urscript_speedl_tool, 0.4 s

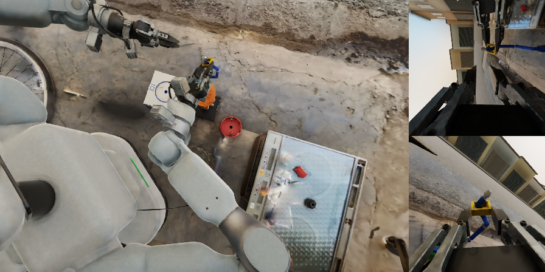R 7 675 297, 41 16 90, 75 -61 -23, 33. L -87 632 344, 96 10 -25, -10 99 0, 22. Camera 1253, 0 99 11, 100 0 0

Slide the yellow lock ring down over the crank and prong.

speedl(in_tool([-0.062, 0.021, 0.013, 0.00, 0.02, 0.03]), a=5) # right
rq_move(255) # right
speedl(in_tool([0.000, 0.000, 0.000, 0.00, 0.00, 0.00]), a=5) # left
rq_move(199) # left
